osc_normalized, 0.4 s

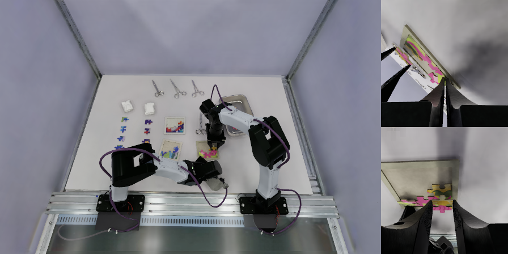R 266 -103 34, 3 2 -100, 6 -100 -2, 27. L 205 -49 14, 59 -33 -74, -50 57 -65, 0. Camera -176 0 942, 52 1 -86, 2 -100 0

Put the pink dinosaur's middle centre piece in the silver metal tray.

[-0.001, -0.002, 0.002, -0.006, -0.003, 0.000, 0.61, -0.001, 0.000, 0.002, 0.000, 0.000, 0.000, 1.00]
